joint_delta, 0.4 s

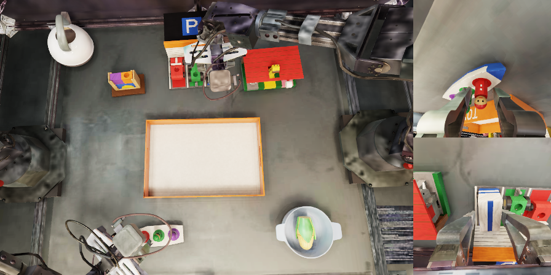R joints -29 33 -10 -1 68 -125, 240 -43 50, 1 -2 -100, -11 99 -2, 42. L joints -50 15 27 40 56 -120, -199 158 37, 34 -39 -86, 71 70 -4, 31. Camera -108 -17 725, 22 1 -98, -4 -100 -2

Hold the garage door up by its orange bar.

R500500493500503500499 L500500500500500500501
